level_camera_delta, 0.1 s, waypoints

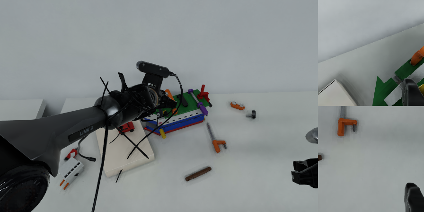R 307 412 200, -5 79 61, 100 -1 8, 18. L -20 427 444, 13 63 76, 94 17 -30, 13. Camera 585, -2 73 68, 100 3 0

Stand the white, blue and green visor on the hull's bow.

R500500500500499501499 L500508500500500500487
